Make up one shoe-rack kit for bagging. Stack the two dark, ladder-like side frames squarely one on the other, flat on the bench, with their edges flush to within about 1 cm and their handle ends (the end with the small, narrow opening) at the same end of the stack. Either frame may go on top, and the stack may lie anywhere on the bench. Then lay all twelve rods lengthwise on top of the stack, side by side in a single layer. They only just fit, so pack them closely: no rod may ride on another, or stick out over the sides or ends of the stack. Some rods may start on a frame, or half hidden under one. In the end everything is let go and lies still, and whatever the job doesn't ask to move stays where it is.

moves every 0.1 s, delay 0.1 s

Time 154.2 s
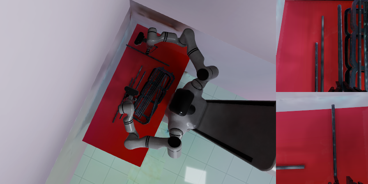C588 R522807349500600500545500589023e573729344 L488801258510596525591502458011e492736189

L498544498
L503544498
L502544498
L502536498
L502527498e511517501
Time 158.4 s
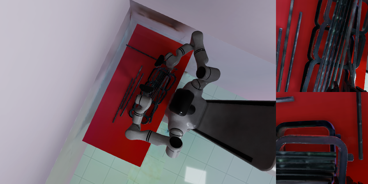C588 R567817308518598490553499585023e595742346 L519793246516599496594484471020e493733203

R499501499499503501500 L519511491499499498500
R501502500 L520512490499497497500e498501491
R500502500 L521513491499497497500e497499491
R500502499 L519511491499498497500
R500503499 L519511491499498497500
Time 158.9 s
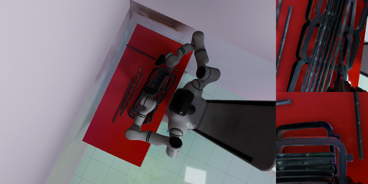C588 R567818307516598489556500583023e597742346 L528798242518598495595481474020e493735202

R500503500 L519511492499498497500
R500502500500501500476 L512506495
R500501500500500500476 L505502498
R500500500500500500486 L501501499
R500500500500500500486
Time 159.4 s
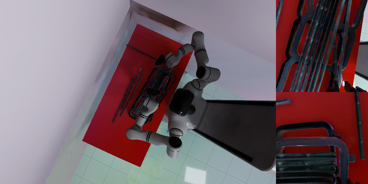C588 R567819307516598489556500583014e597742345 L533801240520598494595479475020e494738201

R500500500500500500486
hold
hold
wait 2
L500505496496501501500
L501510491492503502500
